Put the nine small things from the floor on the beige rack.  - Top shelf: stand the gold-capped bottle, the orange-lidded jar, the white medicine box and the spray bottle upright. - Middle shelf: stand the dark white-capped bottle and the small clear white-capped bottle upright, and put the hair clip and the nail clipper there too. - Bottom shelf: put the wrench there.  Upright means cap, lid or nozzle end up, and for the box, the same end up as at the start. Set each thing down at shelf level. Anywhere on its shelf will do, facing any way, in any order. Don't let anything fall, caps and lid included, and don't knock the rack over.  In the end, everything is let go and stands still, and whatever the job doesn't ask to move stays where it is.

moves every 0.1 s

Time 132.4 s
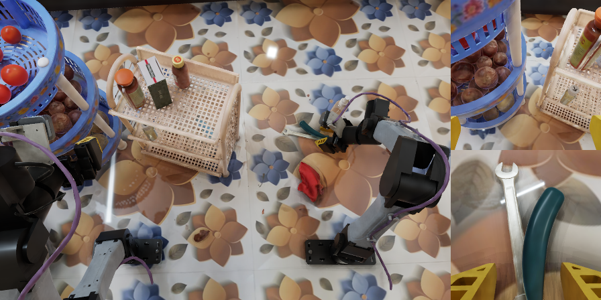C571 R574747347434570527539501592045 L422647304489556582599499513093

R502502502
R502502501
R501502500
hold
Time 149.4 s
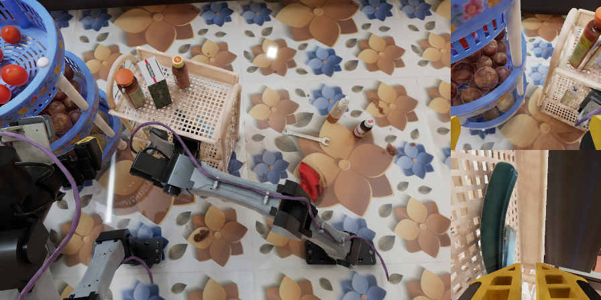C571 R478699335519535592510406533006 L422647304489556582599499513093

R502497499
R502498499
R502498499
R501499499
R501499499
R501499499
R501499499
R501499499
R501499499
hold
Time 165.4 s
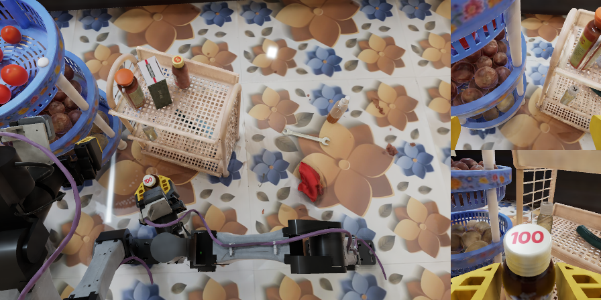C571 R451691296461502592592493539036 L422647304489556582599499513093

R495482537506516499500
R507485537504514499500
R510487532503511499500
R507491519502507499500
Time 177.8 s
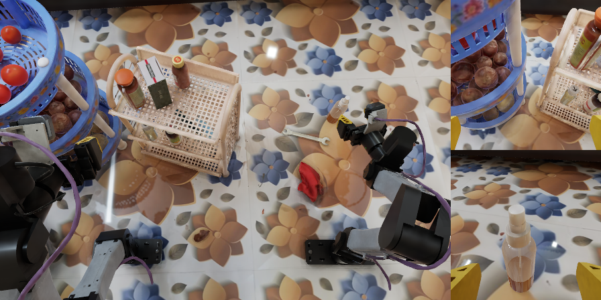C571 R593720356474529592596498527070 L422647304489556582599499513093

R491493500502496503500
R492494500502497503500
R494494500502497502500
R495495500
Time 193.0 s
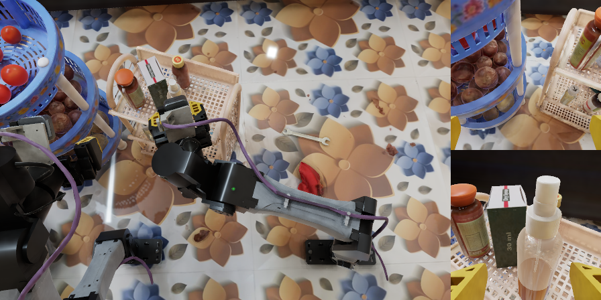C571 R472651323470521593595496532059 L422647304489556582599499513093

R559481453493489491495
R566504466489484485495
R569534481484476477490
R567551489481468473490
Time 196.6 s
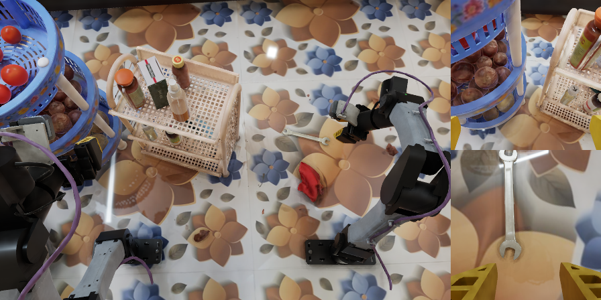C571 R583732347451585518527495596044 L422647304489556582599499513093

R481502487495496508500
R486502487495497507500
R491501489496498505500
R495500491496499503500
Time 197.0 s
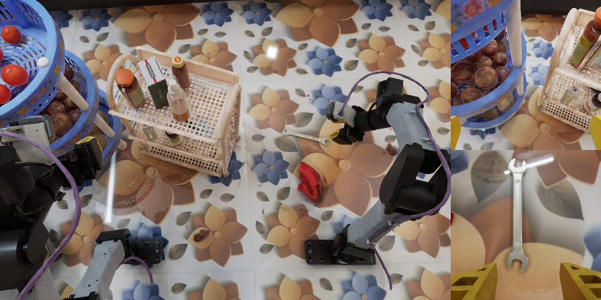C571 R580732346447583516525497597044 L422647304489556582599499513093

R496500491496499503500
R496501491496500503500
R496501492497500502500
R496501492497500502500
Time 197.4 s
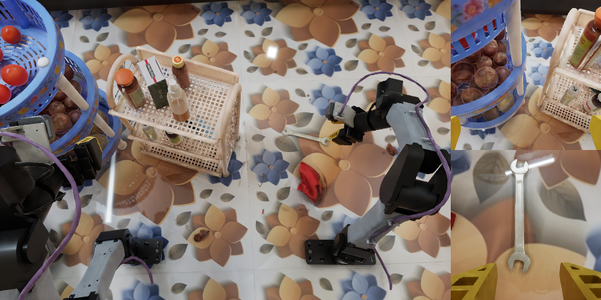C571 R580732346446583515524498597044 L422647304489556582599499513093

R497500493497500502500
R497499494497500502500
R497499495497500502500
R497498495498500502500
R497498495498500502500
R496501495498500502500
R495504495498500502500
R494505495498500502500
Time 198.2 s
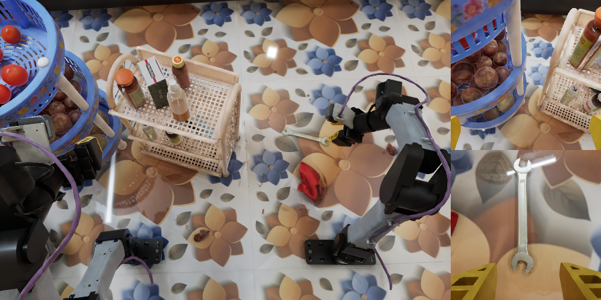C571 R580733345446583514524500597044 L422647304489556582599499513093

R494507497
R494507499
R495507501
R495508502
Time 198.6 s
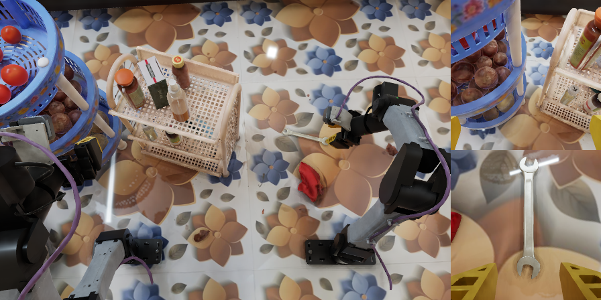C571 R578735344445583513523500597044 L422647304489556582599499513093

R495508502
R495508502
R495508502
R495508503
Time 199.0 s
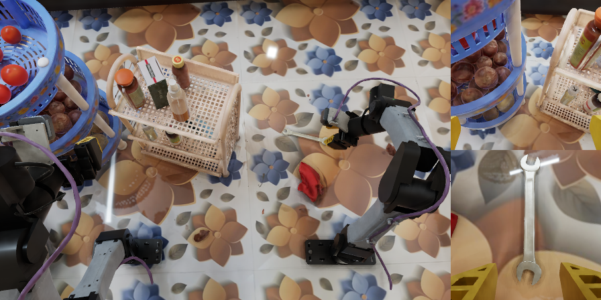C571 R577738344445583513522500597044 L422647304489556582599499513093

R495507503
R495508503499503501500
R495508503499503501500
R495508502499503501500
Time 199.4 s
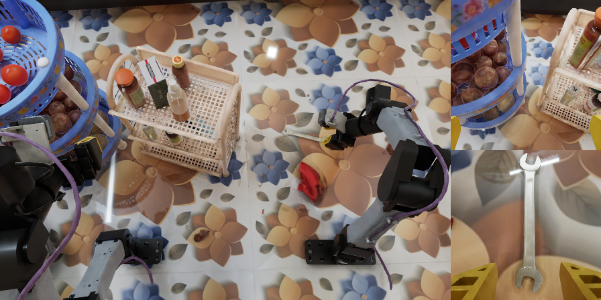C571 R576740344445583513523500597044 L422647304489556582599499513093

R495508502
R495509502
R496508503
R496508503
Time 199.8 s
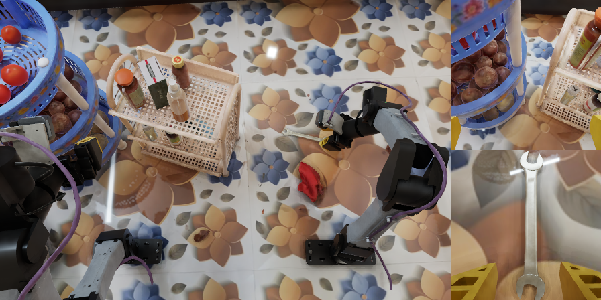C571 R575742344445583512523501597044 L422647304489556582599499513093

R495508503
R495508503
R495508503
R496509503
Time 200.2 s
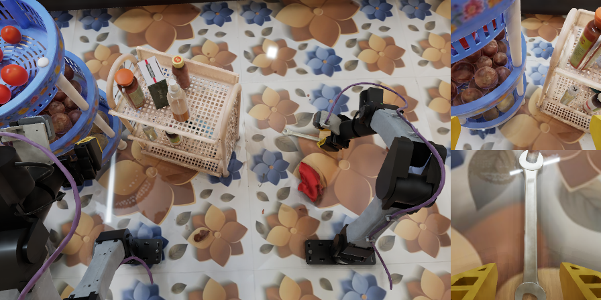C571 R574744344445583512523501597044 L422647304489556582599499513093

R496508502
R496508502
R496508503
R497508503
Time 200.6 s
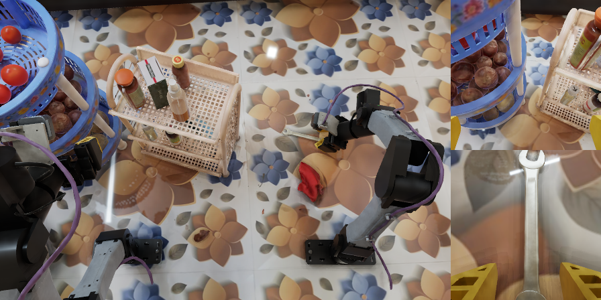C571 R573746345445583513523501597044 L422647304489556582599499513093

R497509503
R497509502
R497509502
R498509502
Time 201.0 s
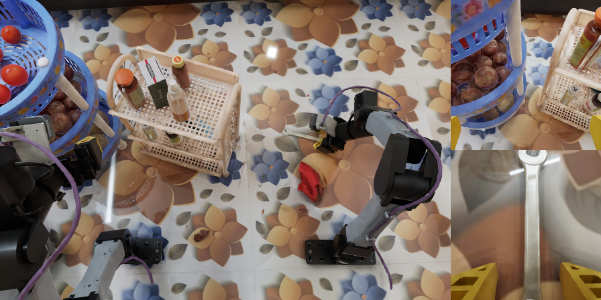C571 R572749345445583512523501597044 L422647304489556582599499513093

R499509503
R499509502
R499509502
R500500500500500500500
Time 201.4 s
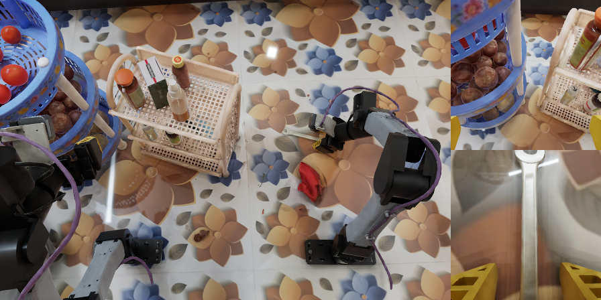C571 R572750345445582513523500597044 L422647304489556582599499513093

R500500500
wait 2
R500500500500500500491
R500500500500500500491
R500500500500500500482
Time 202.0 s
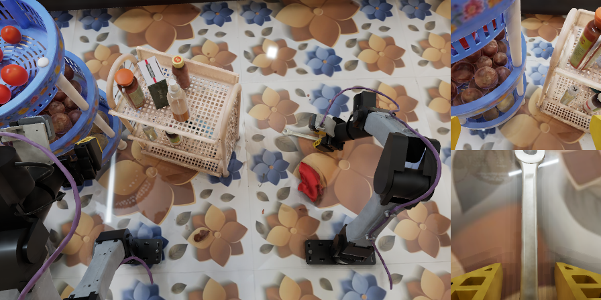C571 R572750345445582513523500597032 L422647304489556582599499513093

R500500500500500500482
R500500500500500500482
R500500500500500500486
R500500500500500500488
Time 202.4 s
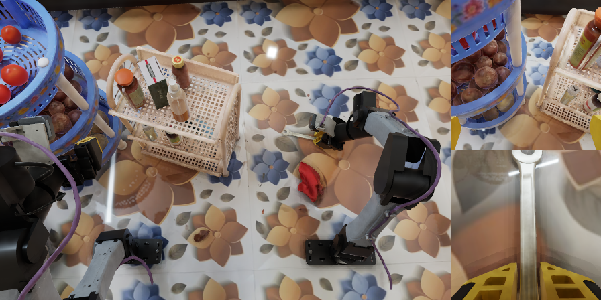C571 R572750345445582513523500597013 L422647304489556582599499513093

R500500500500500500490
R500500500500500500495
R500500500500500500495
R500487501501500500495
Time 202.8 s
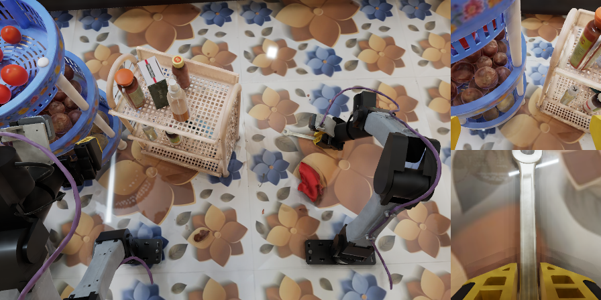C571 R572750345445582513523500597013 L422647304489556582599499513093

R500474501
R496454496503498500490
R493433492506496501490
R482419479512494503490
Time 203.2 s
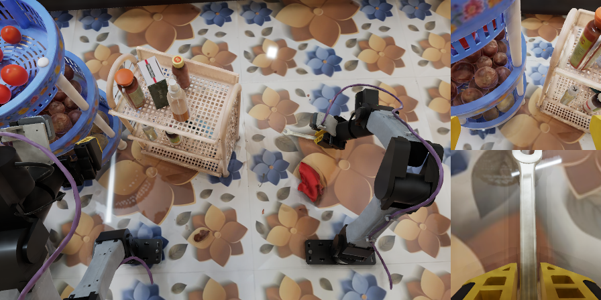C571 R571742344445582513522500598013 L422647304489556582599499513093

R472415466515492506490
R460424450519489509490
R452438438520487511490
R447449434523487510490
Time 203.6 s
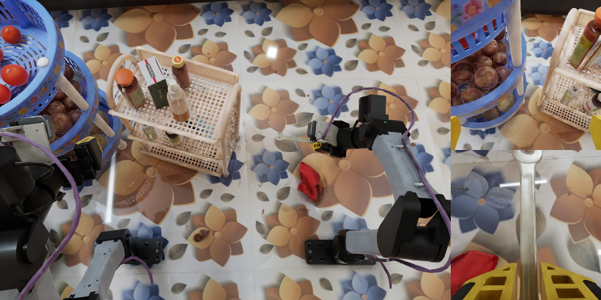C571 R559721329439576522511480597013 L422647304489556582599499513093

R444452437528488509490
R441455445532491507490
R440457455534495506490
R443465470533502503490
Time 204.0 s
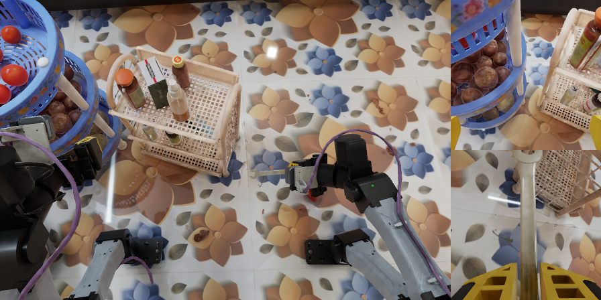C571 R538711304430566527491454588013 L422647304489556582599499513093

R447471484531510501490
R450477500530518500490
R451477511531525502490
R445480519533532504490
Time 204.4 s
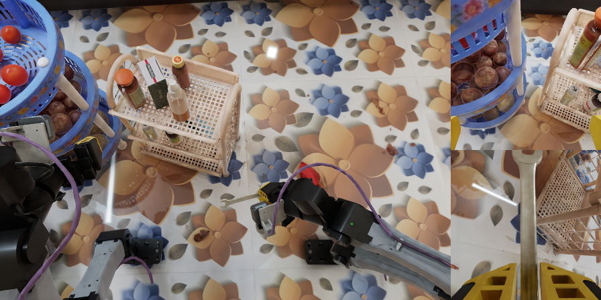C571 R519713290434566536478436574013 L422647304489556582599499513093

R439484522534537506490
R433488526536543510490
R428481529539547516490
R422472532540549523490
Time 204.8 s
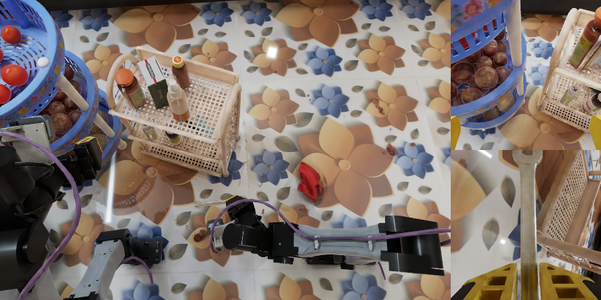C571 R498729289459561568475421556012 L422647304489556582599499513093

R421471531539549526490
R434473533534544525490
R450478533530538520490
R472479534524530513490
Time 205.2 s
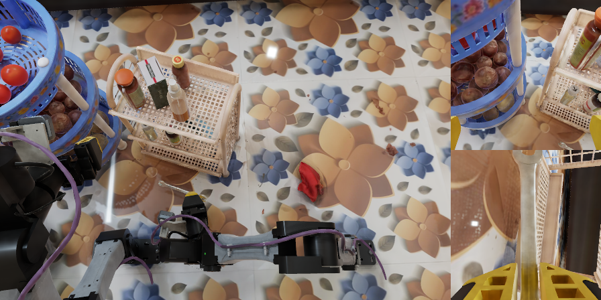C571 R471733296480536591501407537012 L422647304489556582599499513093

R483481535520523508490
R496480532516517505490
R502478531514513505490
R504477523512510505490
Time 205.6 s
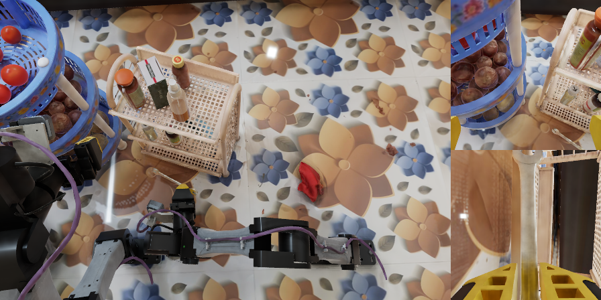C571 R467734302490529595505405530012 L422647304489556582599499513093

R503476515511508505490
R501477511510507506490
R501478511510507506490
R501478511510507506490
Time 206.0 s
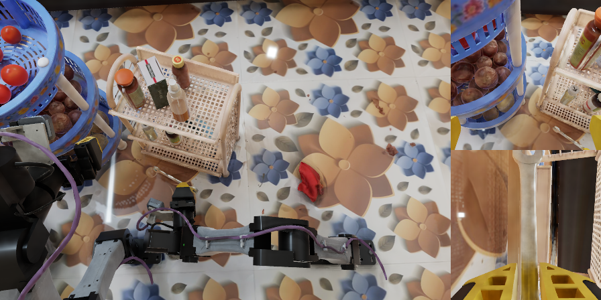C571 R467734303490529595505404529012 L422647304489556582599499513093

R502478511510507506490
R502478511510506506490
R502478511510506506490
R502478511509507506490
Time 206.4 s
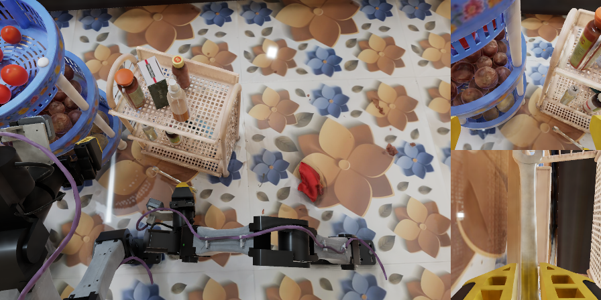C571 R467733303490528595505404529012 L422647304489556582599499513093

R503479510509507506490
R503479510509507506490
R503479510509507506490
R503479510509507506490
R504479510509507506490
R503479510509507506490
R503479511509507507490
R503479511509507507490
R503479510509507507490
R503479510509507507490
R503479510509507507490
R503479510509507507490
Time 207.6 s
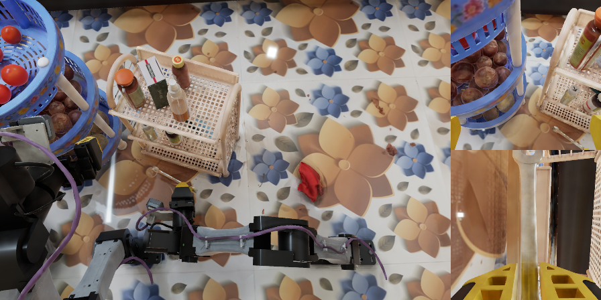C571 R467733303490528595505404529012 L422647304489556582599499513093

R503479511509507507490
R503481510509506506490
R504484508507505504490
R503487507507505504490
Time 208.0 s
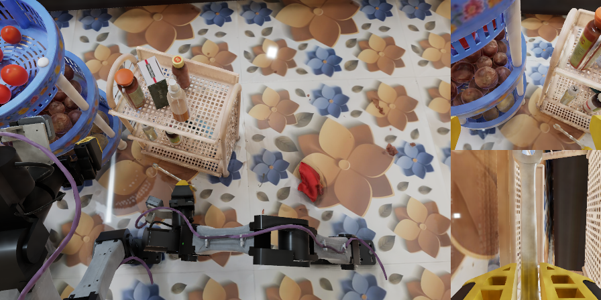C571 R467731304492525596507404526012 L422647304489556582599499513093

R503487506506504504490
R502488506506504504490
R502488506506504504490
R502488505506504504490
R504489511505506507490
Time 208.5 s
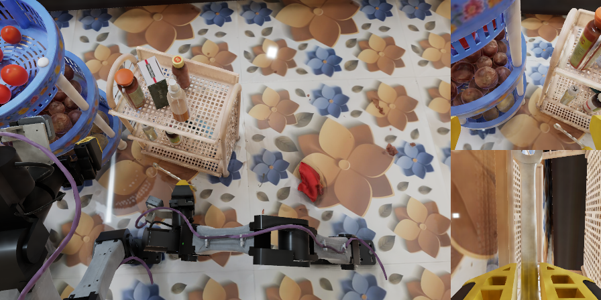C571 R467731304492525597508404525012 L422647304489556582599499513093

R507489516505508509490
R511491526504510510490
R514494533502511510490
R517492535504511506490
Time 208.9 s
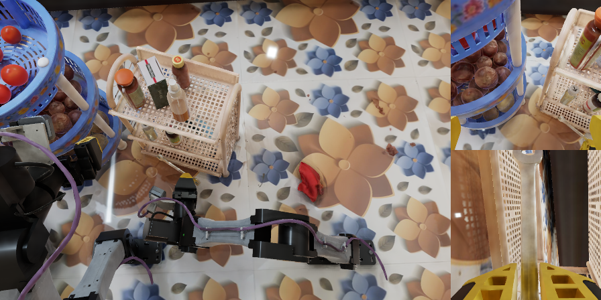C571 R470731311498525597515404525012 L422647304489556582599499513093

R517490532505511503490
R517490531506510500490
R518490531506510499490
R517494533503508497490
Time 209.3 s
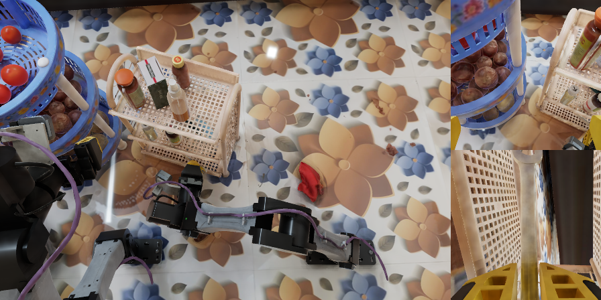C571 R475731320506525597517404523012 L422647304489556582599499513093

R517498535500507496490
R513504534496504497490
R509509531493502498490
R504511524492499499490
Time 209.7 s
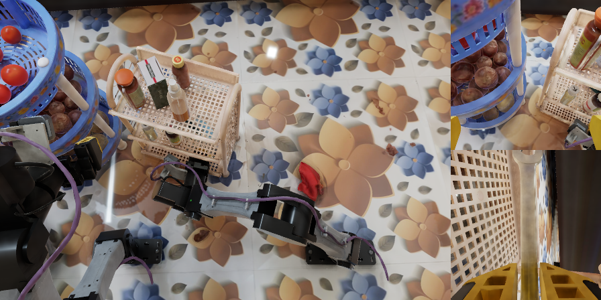C571 R481733330513529595515405527012 L422647304489556582599499513093

R500512518491498500490
R497510513493497501490
R496509510494497501490
R496504508496497501490
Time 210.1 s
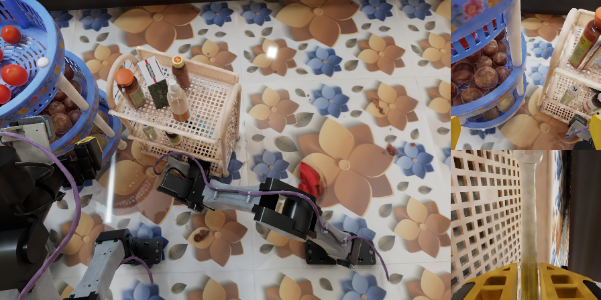C571 R481736333511537592513408536012 L422647304489556582599499513093

R496501506
R498498505501500501490
R499495505503501501490
R499494506504501501490
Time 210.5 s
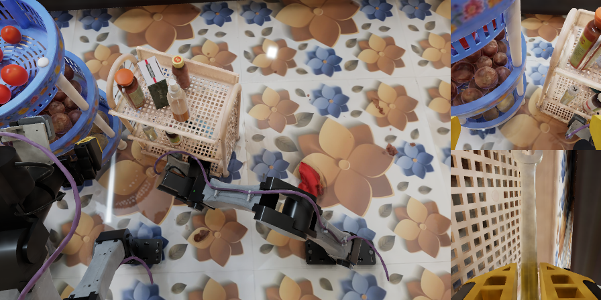C571 R481737334510539591512408538012 L422647304489556582599499513093

R499494506504501501490
R499494505504501501490
R500494505503501502490
R500494505503501501490
R500495505503501501490
R500495505503501501490
R500495505503501501490
R500494505503501502490
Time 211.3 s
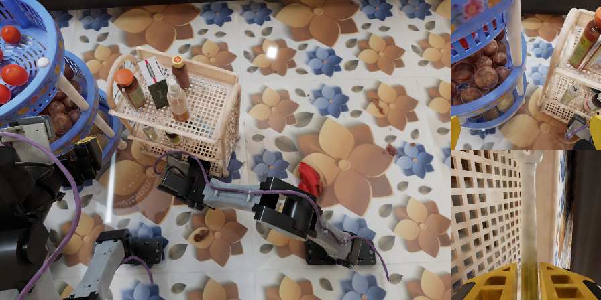C571 R481737334510539591512408538012 L422647304489556582599499513093

R500494505503501502490
R500495505503501501490
R501495505503501501490
R501495504503501501490
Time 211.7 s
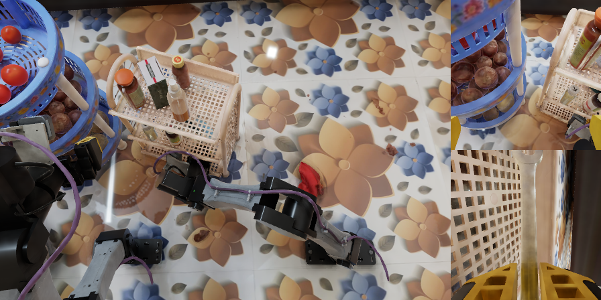C571 R481737334510539592513408538012 L422647304489556582599499513093

R501496504503502501490
R502496504503502501490
R502496504503502501490
R502496504503502501490
R502496504503502501490
R502496504503502501490
R502496504503502500490
R501496503
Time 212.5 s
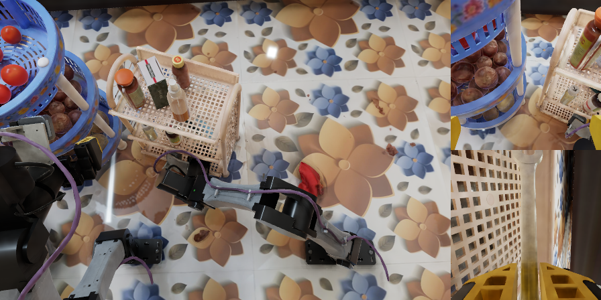C571 R481737335510538592513408537012 L422647304489556582599499513093

R501497502
R500497501
R499496501
R499497501
R499497501501500501514
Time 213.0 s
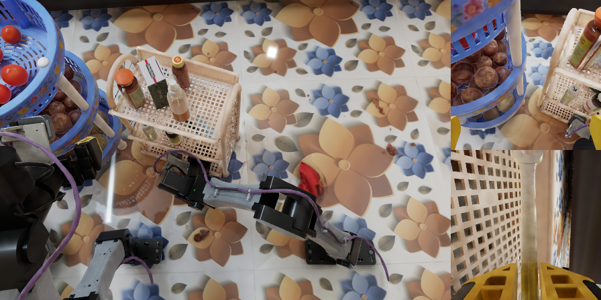C571 R481737335511538592513408536013 L422647304489556582599499513093

R499497501501500501510
R499497501501500501507
hold
hold
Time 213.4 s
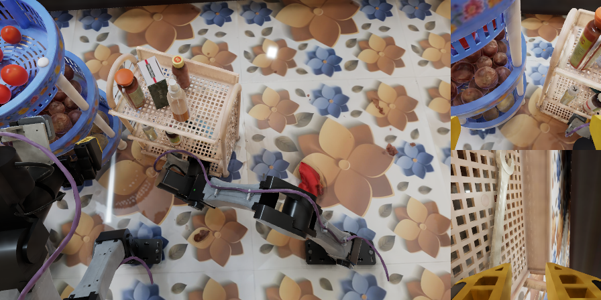C571 R481736335511537592515408535022 L422647304489556582599499513093

hold
hold
hold
hold
hold
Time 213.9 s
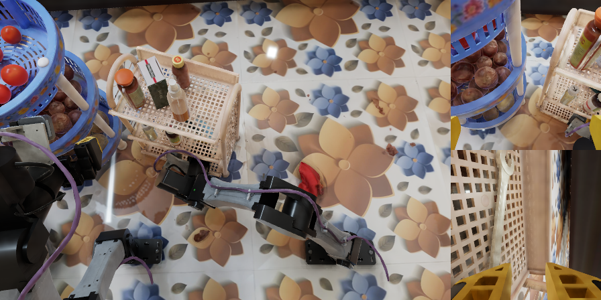C571 R481736335511537592514407535022 L422647304489556582599499513093

R500499500500500500491
R500499499500500500491
R500499499500500500491
R500499499500500500495
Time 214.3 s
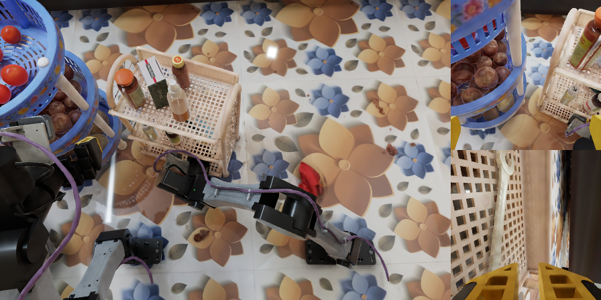C571 R481736335511536592514407535010 L422647304489556582599499513093

hold
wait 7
R498497490502500499500
R497493481505500498500
R493487469510500499500
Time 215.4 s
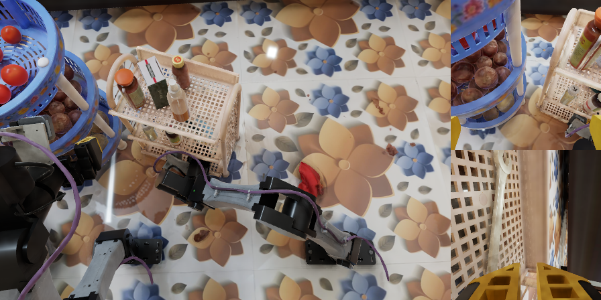C571 R481735334511535593514407533008 L422647304489556582599499513093

R488481456514499500500
R485483453512497502500
R486487457509496503500
R488494460505495503500
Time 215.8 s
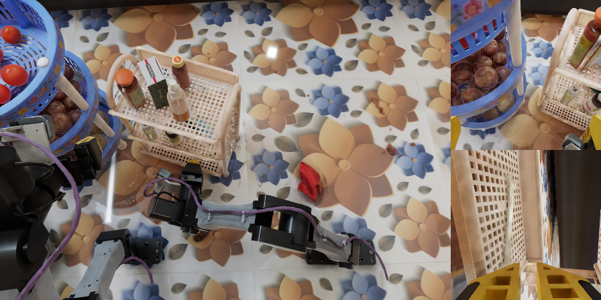C571 R474732319504527596515405526008 L422647304489556582599499513093

R488499461501494504500
R488501460500493503540
R488502460499493503540
R492501469499494502534
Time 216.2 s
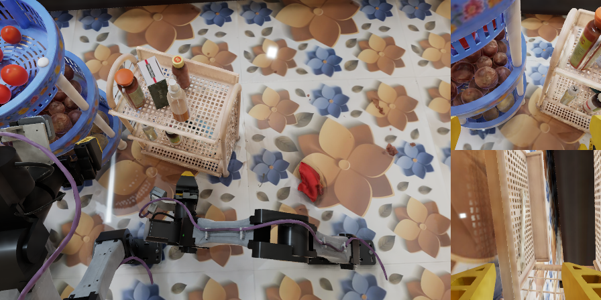C571 R469733307495527596517405527050 L422647304489556582599499513093

R495501479499496501513
R499500489500498501507
R501500495
R502498500501501500500
